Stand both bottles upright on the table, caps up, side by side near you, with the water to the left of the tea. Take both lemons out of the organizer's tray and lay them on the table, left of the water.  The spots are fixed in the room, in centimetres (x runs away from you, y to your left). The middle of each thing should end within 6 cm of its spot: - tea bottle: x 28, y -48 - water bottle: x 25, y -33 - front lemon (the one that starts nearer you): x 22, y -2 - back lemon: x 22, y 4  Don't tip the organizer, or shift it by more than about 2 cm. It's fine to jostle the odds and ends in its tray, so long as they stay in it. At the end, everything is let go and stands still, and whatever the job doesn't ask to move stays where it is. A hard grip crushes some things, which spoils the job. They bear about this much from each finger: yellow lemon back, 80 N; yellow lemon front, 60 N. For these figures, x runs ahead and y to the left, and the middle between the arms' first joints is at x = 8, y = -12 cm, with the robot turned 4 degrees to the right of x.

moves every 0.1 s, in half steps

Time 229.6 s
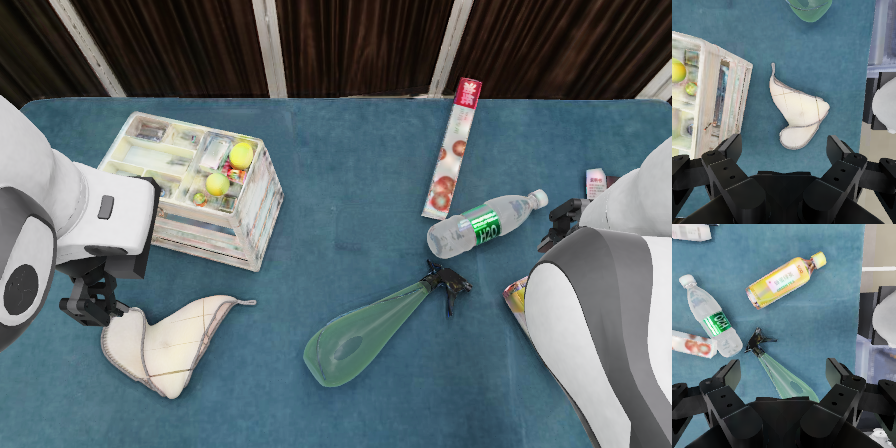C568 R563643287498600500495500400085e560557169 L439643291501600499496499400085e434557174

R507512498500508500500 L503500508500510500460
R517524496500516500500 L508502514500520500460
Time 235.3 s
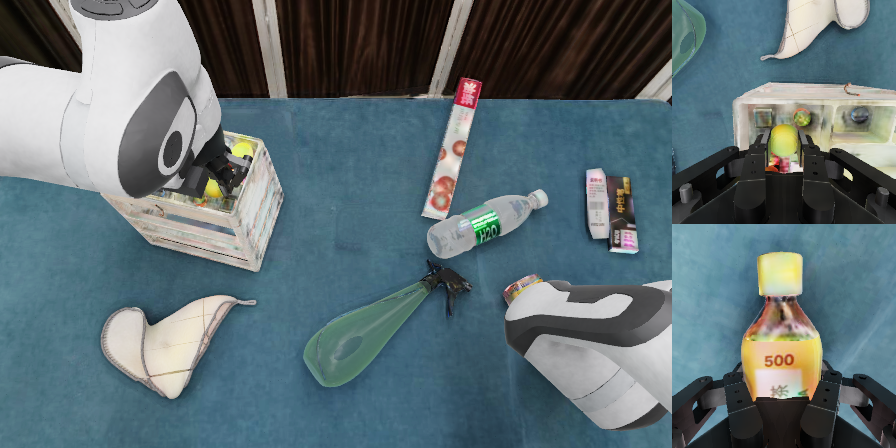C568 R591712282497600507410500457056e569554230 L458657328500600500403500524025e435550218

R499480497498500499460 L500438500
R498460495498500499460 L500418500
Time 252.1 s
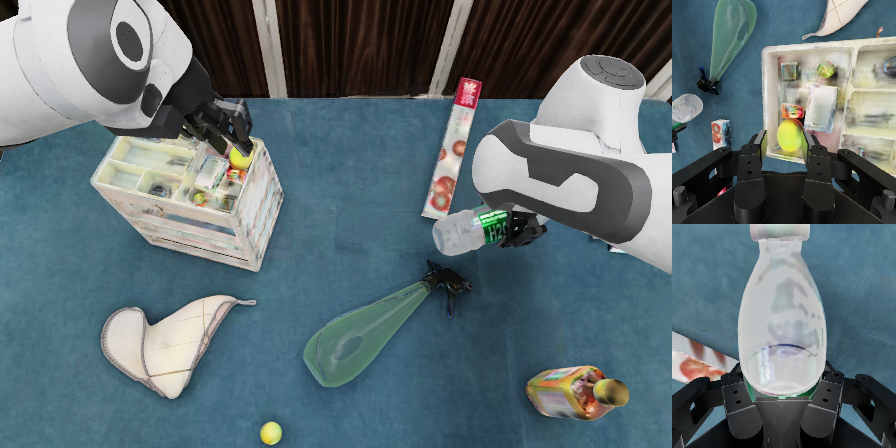C568 R567692326490598485527488404059e571558240 L465651338532594493409533525036e438552230

R500476500 L496512509496496505500
R499484502 L496508509
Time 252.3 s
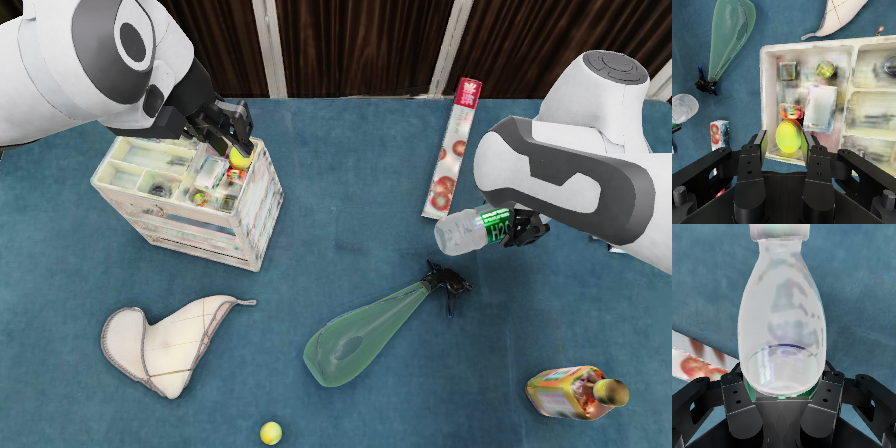C568 R567690326491598485527488405059e570558239 L465651339532594492409533525036e438552230

R499492504 L496504509
R497500503 L497504507
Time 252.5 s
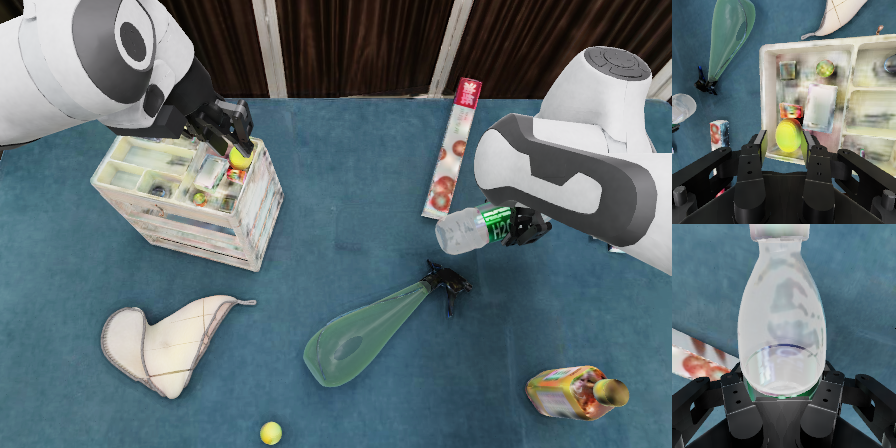C568 R567689325491598485527488405059e570557238 L465651339532594492409533525036e438552230

R497506503 L495504507
R497506503 L496506505
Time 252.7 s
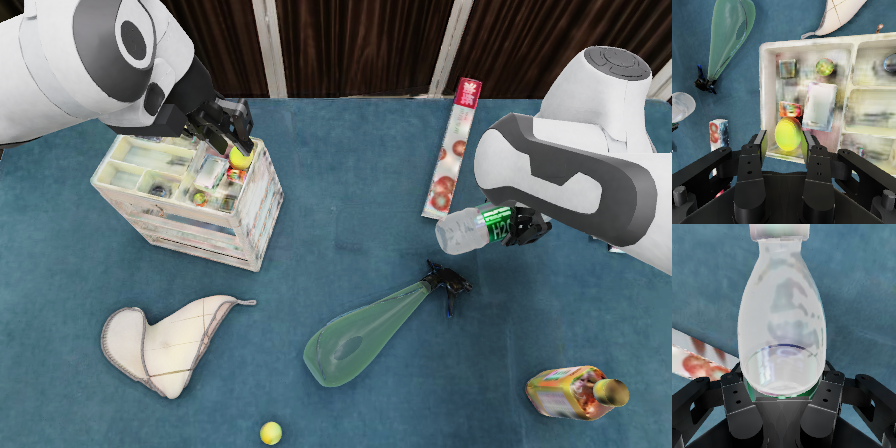C568 R567689325491598485527488405059e570557238 L464651339532594492409533524036e438552231

R496506505 L497504503
R496506505
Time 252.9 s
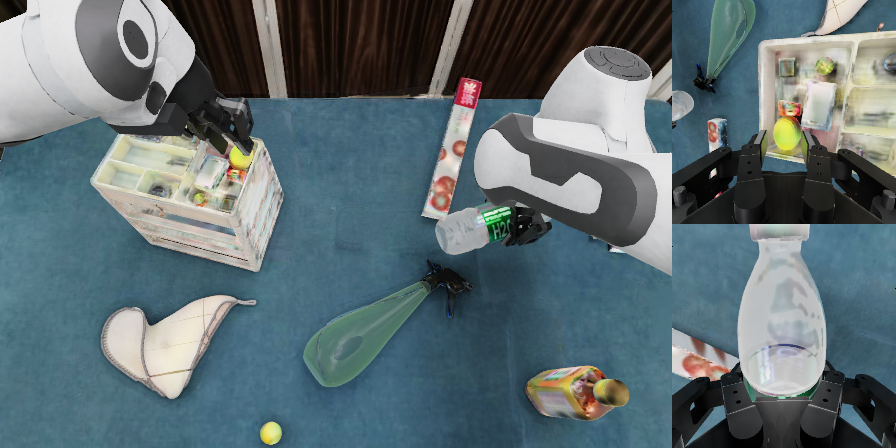C568 R567689325491598485527488405059e570557238 L464652340532595492408532523036e438552231

R496506505
R498506506
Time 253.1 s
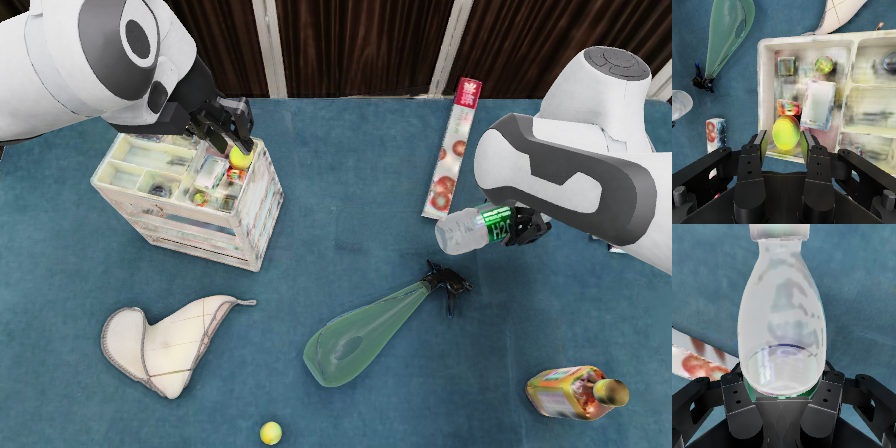C568 R567689325491598484527487405059e570557239 L464652340531595492408532523036e439552232

R498504506 L499498497
R499502504 L500498496
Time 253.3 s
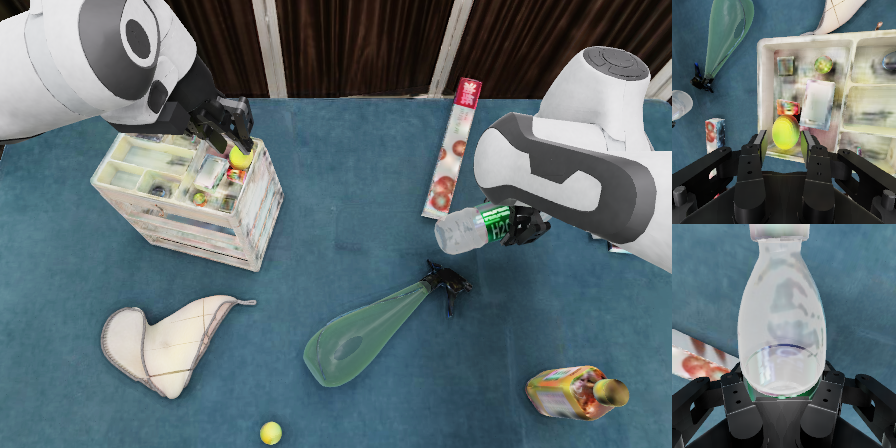C568 R567689326491598484527487405059e570558239 L464652340531595492408532523036e439552232

L500498496
L500498496
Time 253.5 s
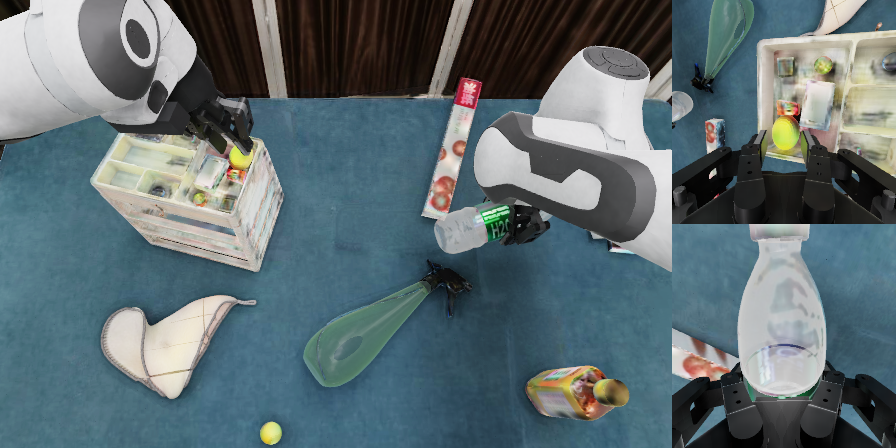C568 R567690326491598484527487405059e570558240 L464652340531595492408532523036e439552232

hold
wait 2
R497490486498506495490 L501498503
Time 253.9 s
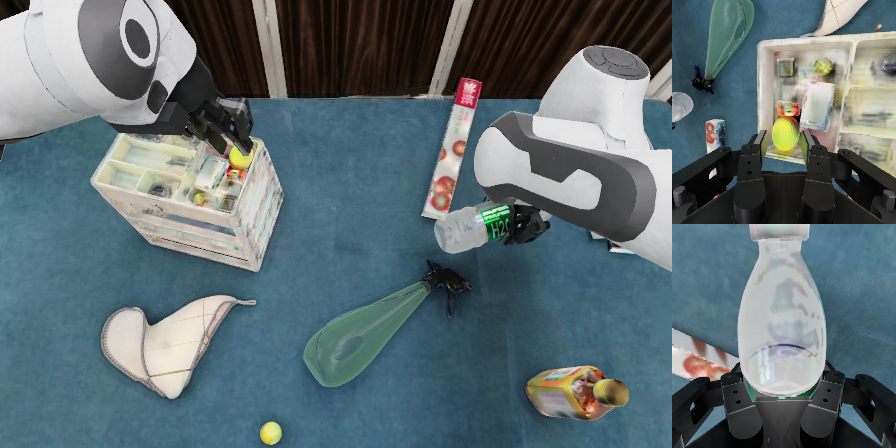C568 R567690326491598484527487405059e570558240 L464652340531595492408532523036e439552232

R494482472494512487490 L502498505
R490466447489522474490 L502498507
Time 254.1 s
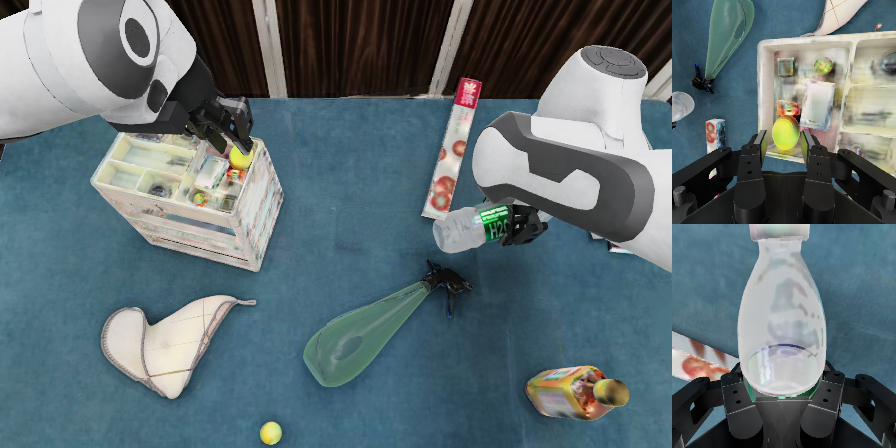C568 R566689325491598483523485404059e569557239 L464652340531595492408532523036e439552232

R490450425483528461490 L503500510
R492438405481532450490 L503502508
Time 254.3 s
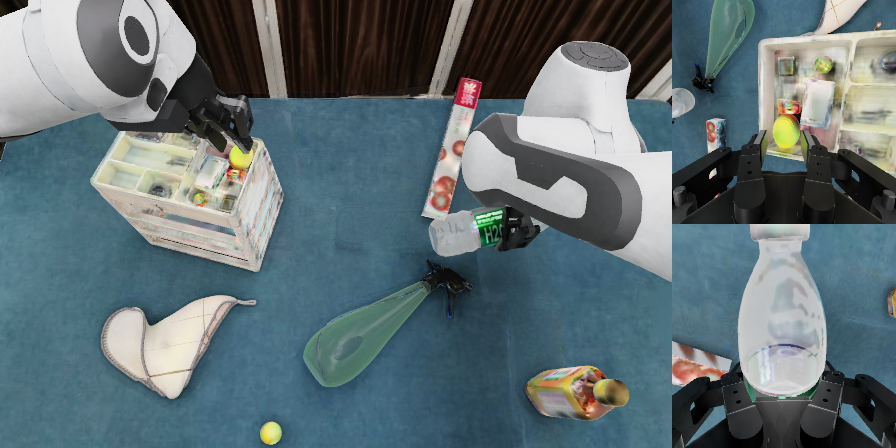C568 R564686321498597477514478403059e567556237 L464651340531595492408532523036e439552232

R493432390479536445490 L502504507
R496436383480538441490 L502508505
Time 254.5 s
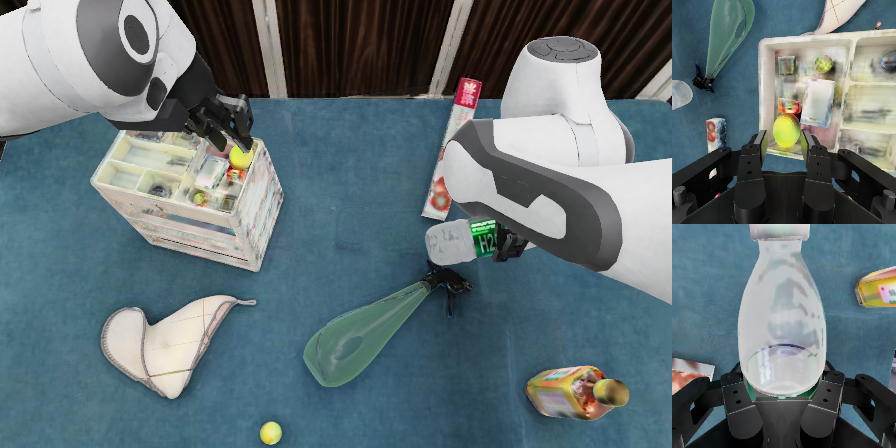C568 R562683316505596472504472404059e565555234 L464651340531595492408532523036e439552232

R499442382480538441490 L502512505
R502452383480538441490 L502514505
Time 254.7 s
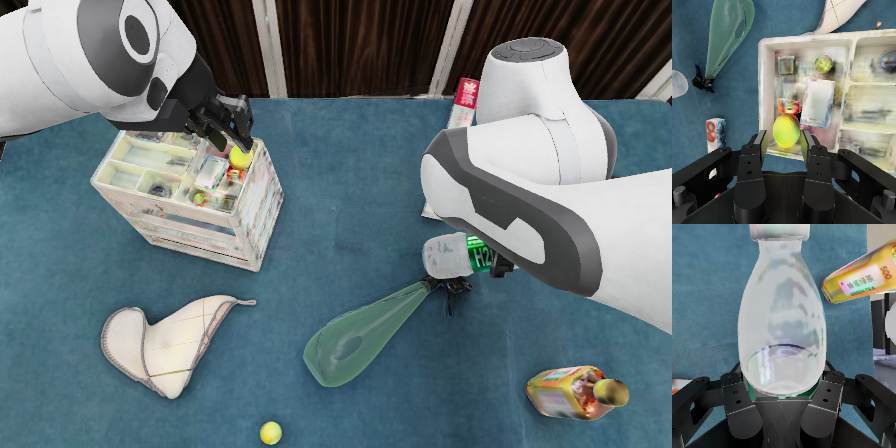C568 R560678306516592463486465407059e561553230 L464651340531595492408532523036e439552232

R503460386478538440490 L502516505
R505468388478538440490 L504516506
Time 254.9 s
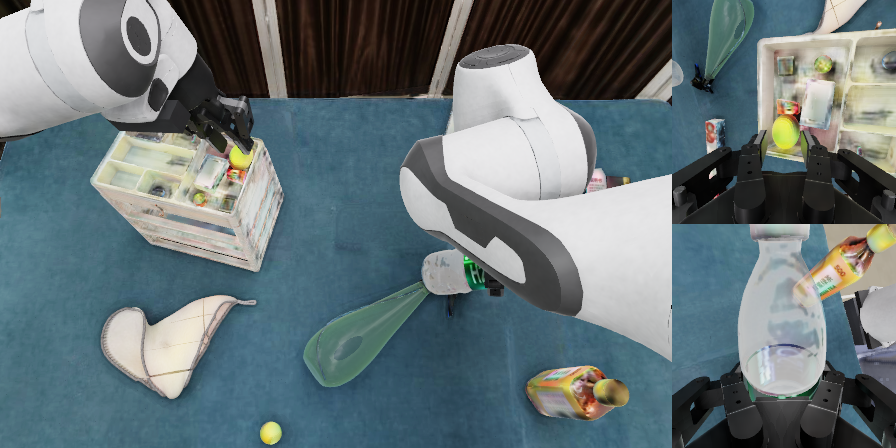C568 R559675298524586455471462412059e559553228 L464652340530595491408532523036e439553232

R503474392478538440490 L504518506
R502482394478538440490 L504518506
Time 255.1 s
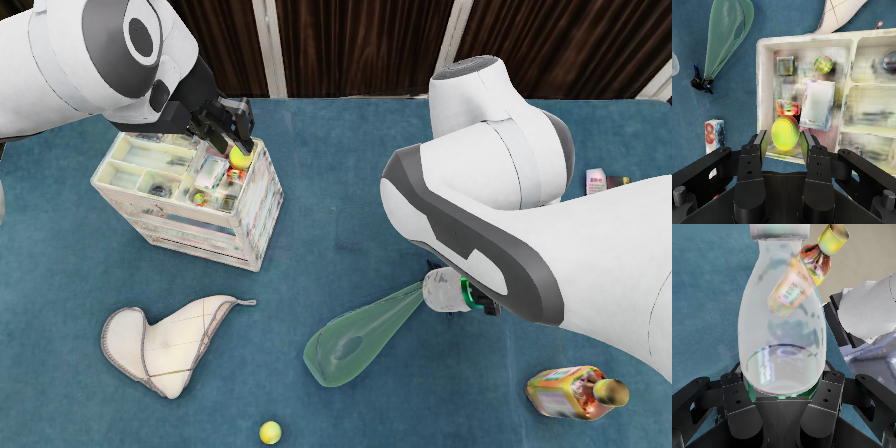C568 R558672290530579447456462419059e558553228 L464653340530595491408531523036e439553233

R502488396478538440490 L503518508
R501498397476536441490 L503518508
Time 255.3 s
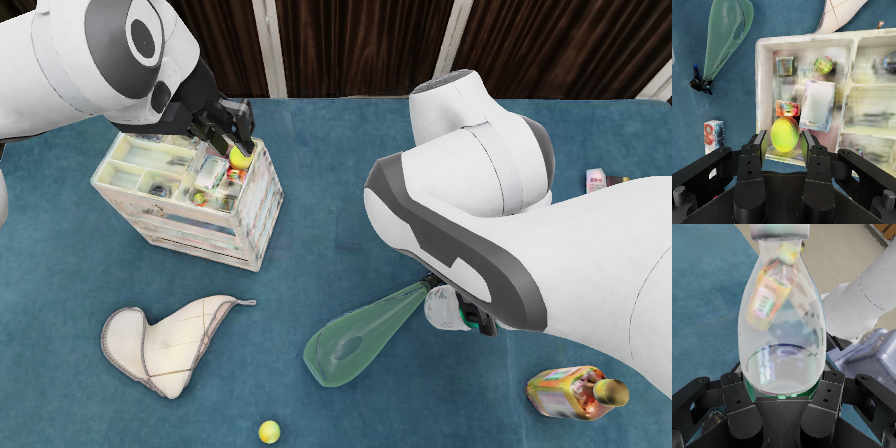C568 R556671283534571439442464426059e557553229 L464653340530595490408531523036e439553233

R499504397475536443490 L503518508
R497512396473538442490 L503518508
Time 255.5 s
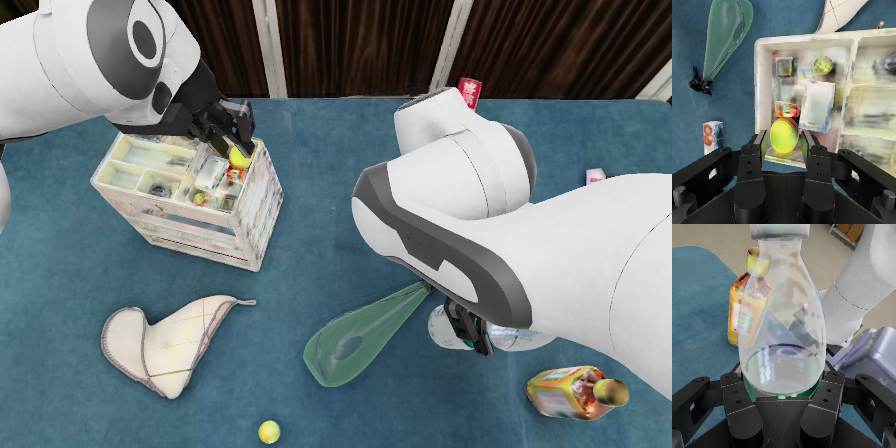C568 R556671277536565433433468433059e557554231 L464654340530595490408531523036e439553233

R494518395472540444490 L503518508
R490522393472542444490 L504518506
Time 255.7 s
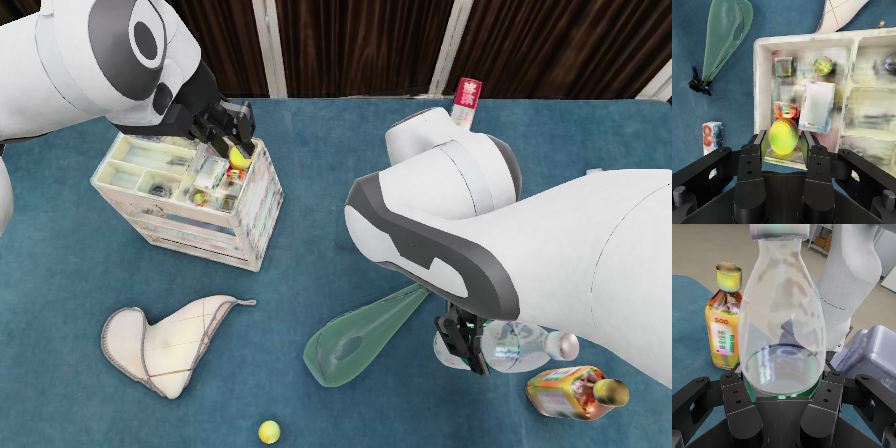C568 R555672268537553424420476444059e558556236 L464654340530595490408531523036e439553234

R486526392472542446490 L502518505
R485536394471542448490 L504518501505500498500
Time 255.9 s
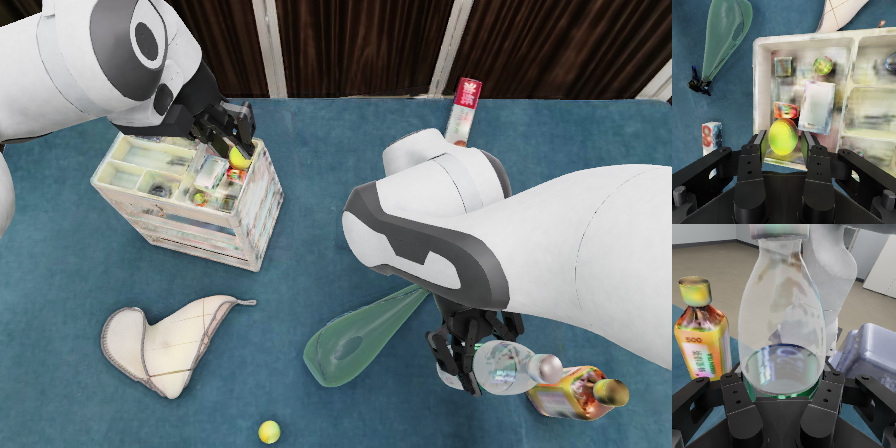C568 R553674261535544417412484455059e559558241 L464655340530595490408531523036e439553234

R487546394471540448490 L503518499505500498500
R492562415477530461490 L503516499505500498500
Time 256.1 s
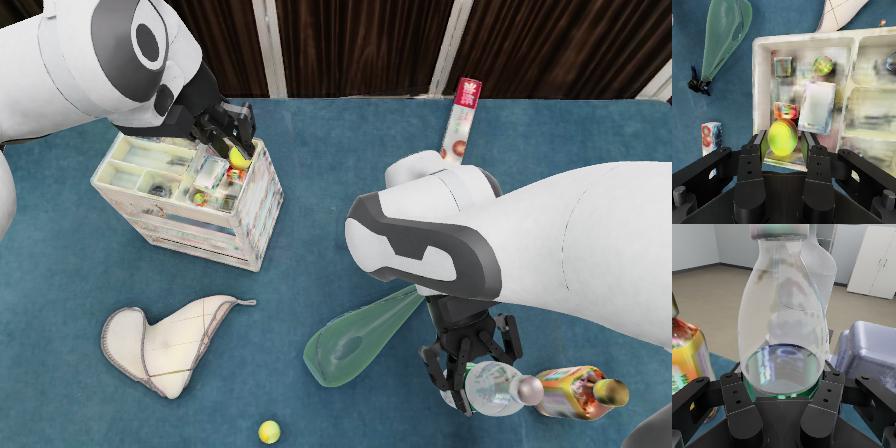C568 R552678255531535412407493465059e559561246 L464655340529595490408531523036e440553234

R497576437481522471490 L503516499505500498500
R500570461488512482490 L502514501505500498500
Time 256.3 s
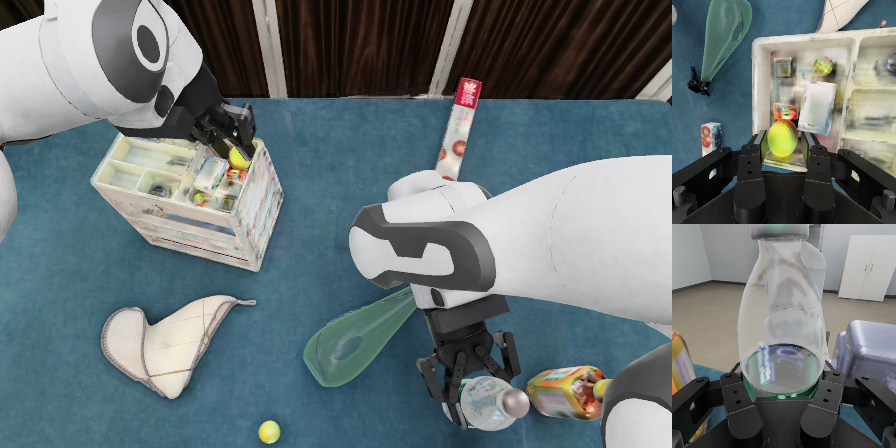C568 R551683251528529409405498470059e560564251 L464655340529595490408531522036e440553234

R499560474493508491490 L502512501505500498500
R499542485496504494490 L502512501505500498500
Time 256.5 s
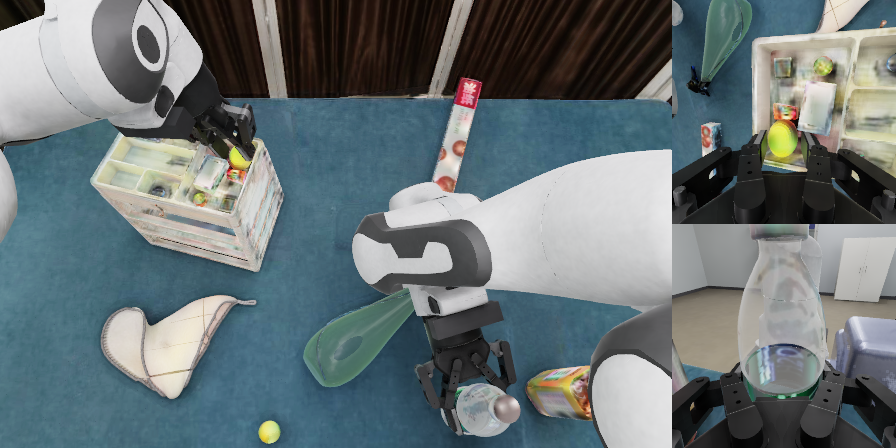C568 R551687249527527407404499472059e561567255 L464656340529595490408531522036e440553234

R501530492 L502512501506500496500
R504518495 L503510499
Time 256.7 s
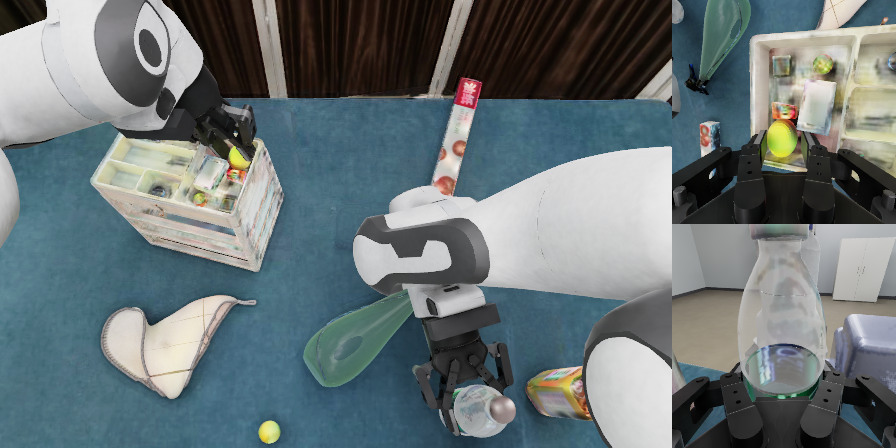C568 R551689249526527407404499473059e561568257 L464656340530595491408531522036e440553234

R504512495 L503506499
R507508494 L501502496
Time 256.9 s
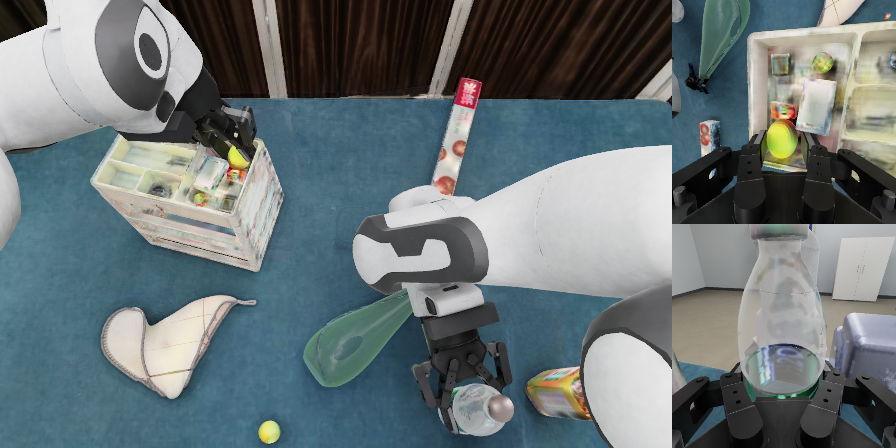C568 R551689250526527407404499473059e561569257 L464657340530595492408531523036e440553234

R507506492 L501500496
R508506490 L501498496
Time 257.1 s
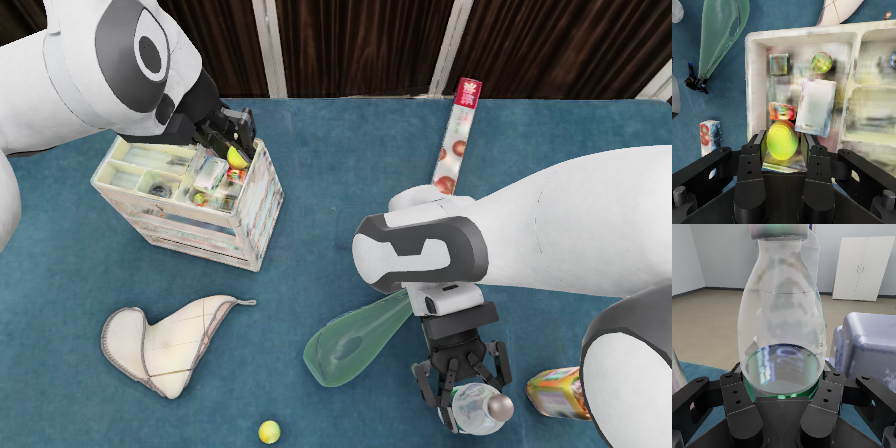C568 R551689250526527407404500473059e561569257 L464658340531595492408532523036e439553234

R508506490 L503496497
R506506490 L503496499
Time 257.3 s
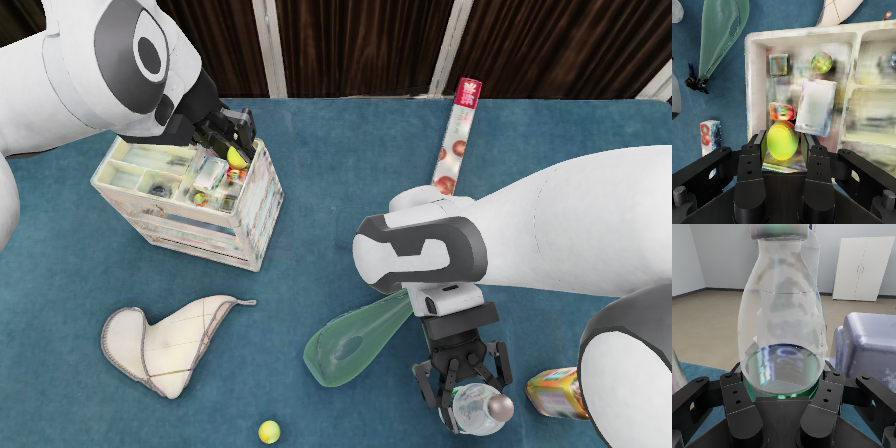C568 R551690250526526407404500473059e561569258 L464657340531595492408532523036e439553234

R506504490 L503496499
R505504491 L503496499
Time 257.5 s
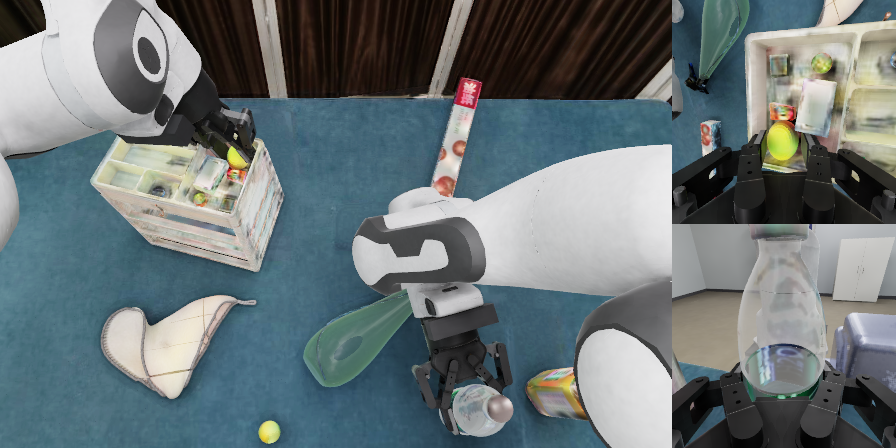C568 R551690249526526407404500473059e561569258 L464657340531595492408532523036e439553233

R505502493 L503496499
R505502493 L503496499
